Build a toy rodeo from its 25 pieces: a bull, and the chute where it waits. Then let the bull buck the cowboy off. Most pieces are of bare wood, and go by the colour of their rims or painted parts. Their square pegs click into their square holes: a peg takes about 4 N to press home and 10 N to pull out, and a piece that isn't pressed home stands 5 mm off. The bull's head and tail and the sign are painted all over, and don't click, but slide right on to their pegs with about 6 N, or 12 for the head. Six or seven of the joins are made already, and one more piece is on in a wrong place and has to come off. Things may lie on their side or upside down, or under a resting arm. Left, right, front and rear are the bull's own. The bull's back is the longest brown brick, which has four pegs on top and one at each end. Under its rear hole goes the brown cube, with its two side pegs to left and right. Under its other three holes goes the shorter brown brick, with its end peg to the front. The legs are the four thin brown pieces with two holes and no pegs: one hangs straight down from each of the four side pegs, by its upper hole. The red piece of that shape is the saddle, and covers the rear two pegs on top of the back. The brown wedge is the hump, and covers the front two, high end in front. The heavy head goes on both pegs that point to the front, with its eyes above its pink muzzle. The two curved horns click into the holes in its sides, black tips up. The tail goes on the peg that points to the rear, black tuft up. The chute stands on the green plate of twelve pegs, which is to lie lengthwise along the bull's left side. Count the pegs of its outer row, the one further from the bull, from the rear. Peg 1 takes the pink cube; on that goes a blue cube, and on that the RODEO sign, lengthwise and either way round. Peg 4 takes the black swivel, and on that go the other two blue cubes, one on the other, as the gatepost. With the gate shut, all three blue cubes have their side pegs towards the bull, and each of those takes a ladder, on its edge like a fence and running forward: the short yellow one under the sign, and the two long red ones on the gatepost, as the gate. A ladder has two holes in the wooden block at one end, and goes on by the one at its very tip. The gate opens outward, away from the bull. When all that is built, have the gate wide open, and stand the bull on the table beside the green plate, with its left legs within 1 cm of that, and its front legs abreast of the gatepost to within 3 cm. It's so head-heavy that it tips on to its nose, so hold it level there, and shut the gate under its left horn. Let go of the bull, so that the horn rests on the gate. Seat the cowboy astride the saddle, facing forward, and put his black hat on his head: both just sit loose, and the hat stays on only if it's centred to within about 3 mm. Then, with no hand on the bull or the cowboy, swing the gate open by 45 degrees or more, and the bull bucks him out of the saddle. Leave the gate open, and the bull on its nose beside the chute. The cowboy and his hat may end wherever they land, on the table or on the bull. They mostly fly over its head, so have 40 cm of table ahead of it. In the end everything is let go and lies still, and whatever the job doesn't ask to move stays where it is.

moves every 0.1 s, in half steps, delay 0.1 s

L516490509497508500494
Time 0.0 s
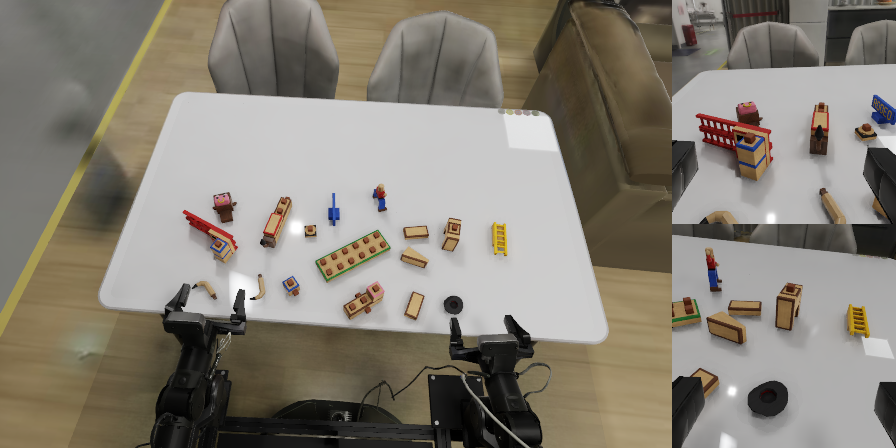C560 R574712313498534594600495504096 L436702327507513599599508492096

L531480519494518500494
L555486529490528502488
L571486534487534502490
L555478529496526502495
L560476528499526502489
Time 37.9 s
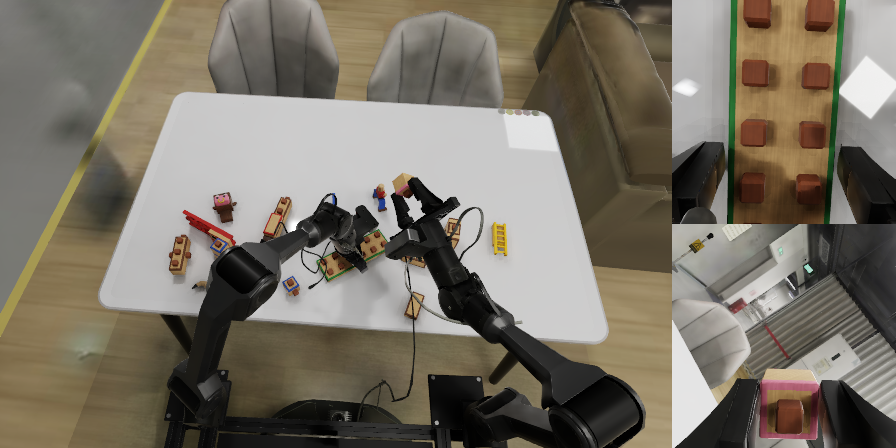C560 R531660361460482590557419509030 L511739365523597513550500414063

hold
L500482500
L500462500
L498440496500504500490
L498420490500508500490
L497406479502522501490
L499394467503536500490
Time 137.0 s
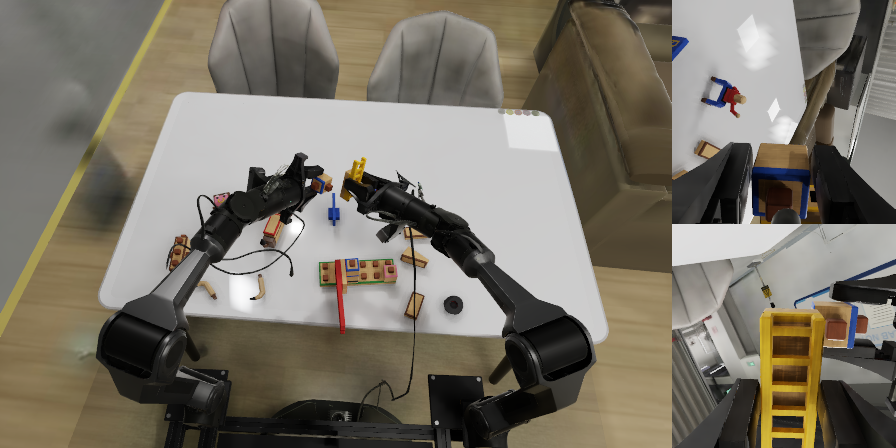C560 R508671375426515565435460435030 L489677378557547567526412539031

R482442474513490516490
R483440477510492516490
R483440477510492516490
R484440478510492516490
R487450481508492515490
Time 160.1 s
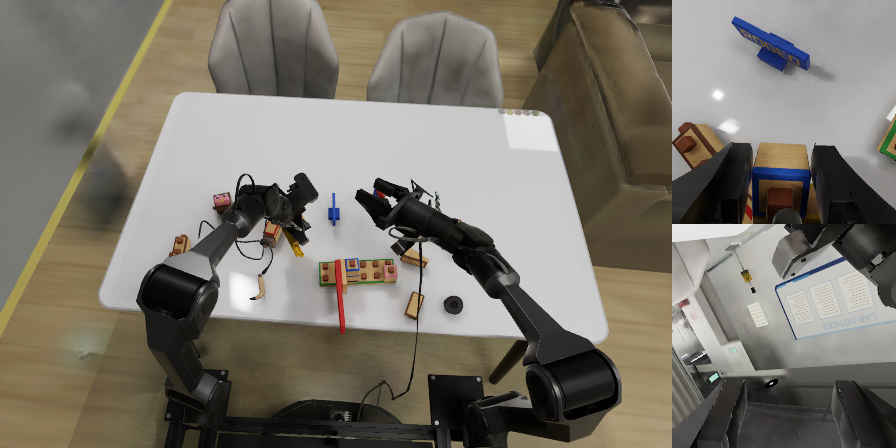C560 R514662363421505562442459429046 L479716377528589536546520413031

L511524478496548526490
L511524478496548526490
L510524477496548526490
L508524475496548526490
L507524474495548525490
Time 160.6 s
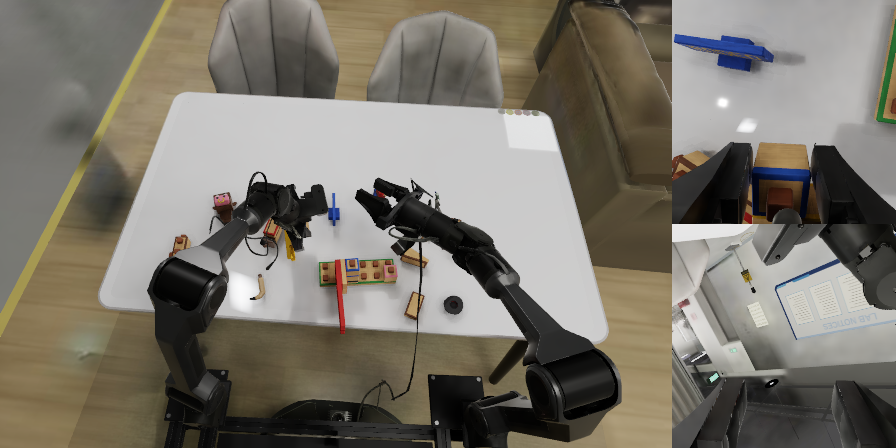C560 R514662364421505562442459429046 L481720375524593527512525404031

L507524474493548526490
L505526473493550526490
L502526473492550525490
L501526472492550525490
L499524473492548525490
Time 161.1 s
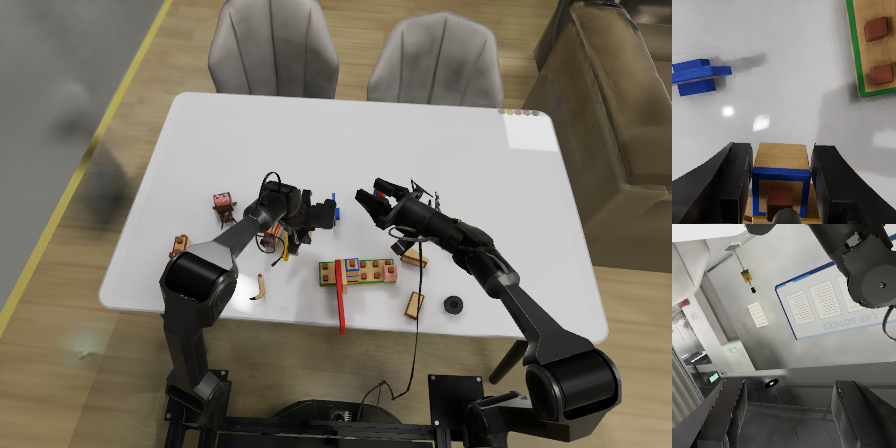C560 R514662364421505562442459429046 L483725373519596519477523405031

L499524470489548525490
L498524469489548525490
L495526469489550525490
L493528468489550525490
L492532469489544522490
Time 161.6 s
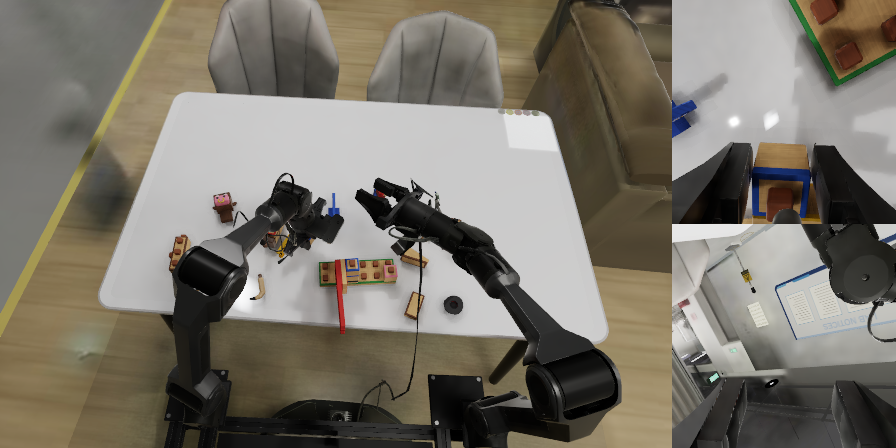C560 R514662364421505562442459429046 L484730370511599512443516419031

L491532471489536519490
L491530474488528516490
L488520477490518515490
L489516480491510511490
L489514480492506509490
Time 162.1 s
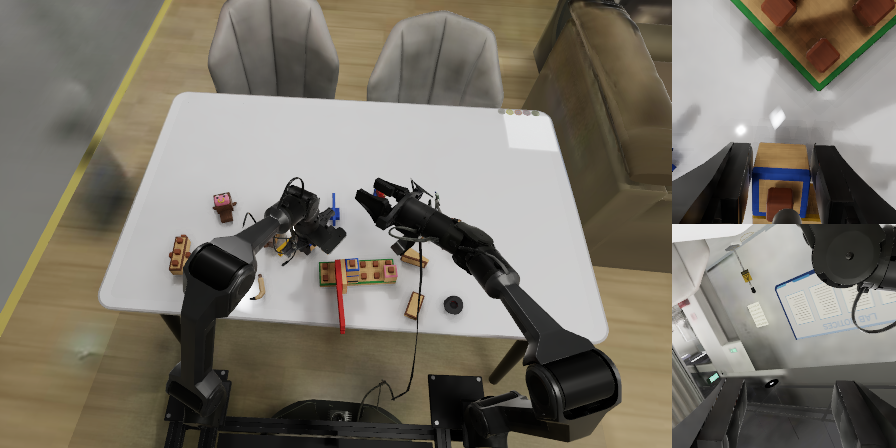C560 R514662364421505562442459429046 L485735369507599508429510430031

L489516480492504509490
L489520480492504509490
L487522478492502509490
L487518478493502508490
L487512478493502508490
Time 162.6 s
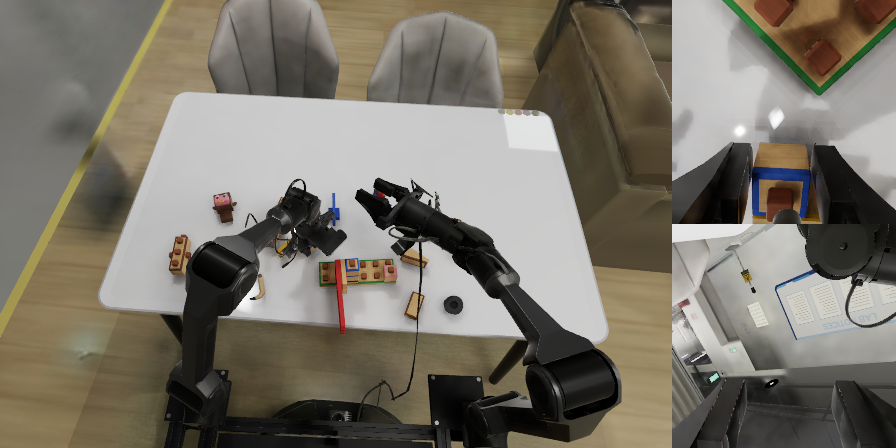C560 R514662364421505562442459429046 L485738369506600508429510430031

L487508478493502508490
L487508478493502508490
L487508478492502506490
L487508478492502506490
L486506480492502506490
L489506482492500506490
L489506485493500505490
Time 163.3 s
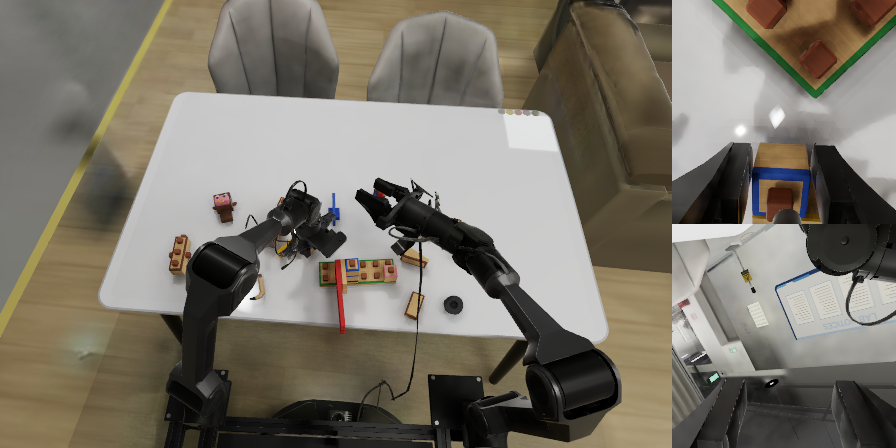C560 R514662364421505562442459429046 L485738368505600508428509431031

L492504488495500503490
L495502493
L497502495
L498502496
hold
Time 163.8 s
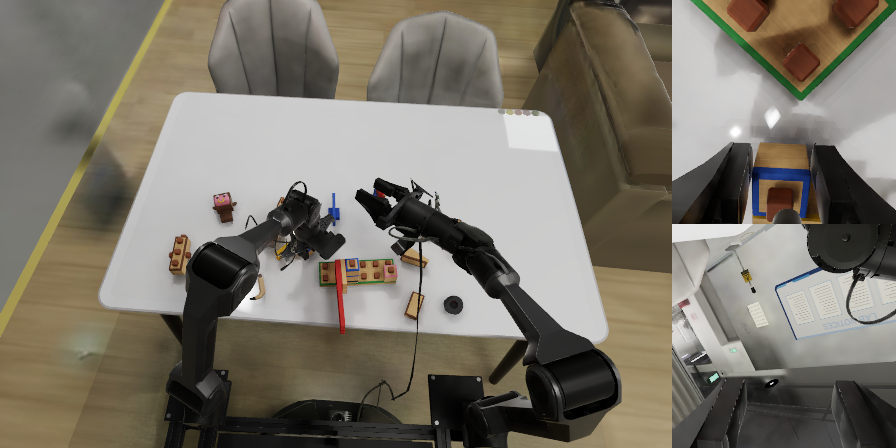C560 R514662364421505562442459429046 L484738367504600506427507432031

hold
hold
L500500500500498500517
L500500500500498500517
L500500500500498500515
L502496507
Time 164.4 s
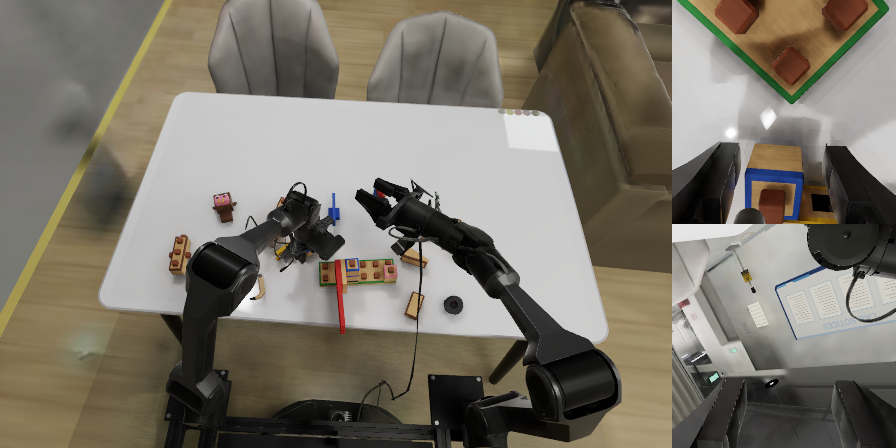C560 R514662364421505562442459429046 L483739366503600504428505431046

L503496508
L503496508
L505496507
R500502516488506508500 L505482507
R498506530476512516500 L503468505503502497500
R499508541466518524500 L500456503
R499506547464520527500 L497448500
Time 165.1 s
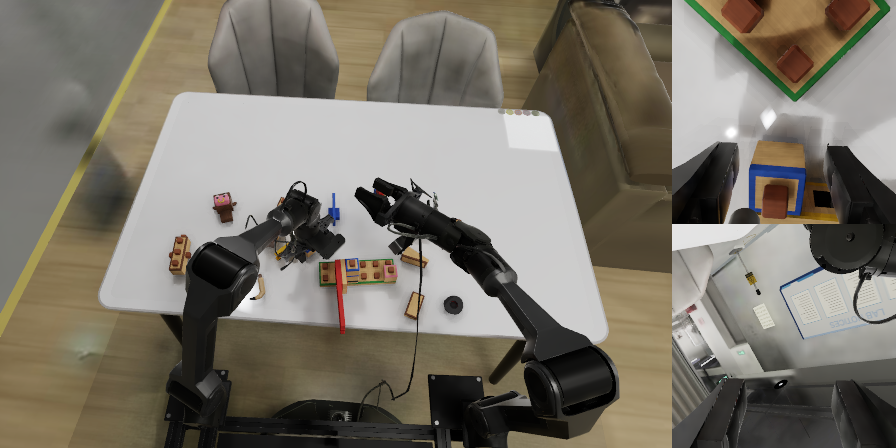C560 R514664366423506564442452435046 L483738366503600504428505431047

R501504545464520527500 L484442500504496498500
R499504544464520527500 L473440501505490497500
R499506538465520525500 L453436499507484495500
R497506534467518527500 L440436496505478497500
R498500524477512520500 L450452494503482497500
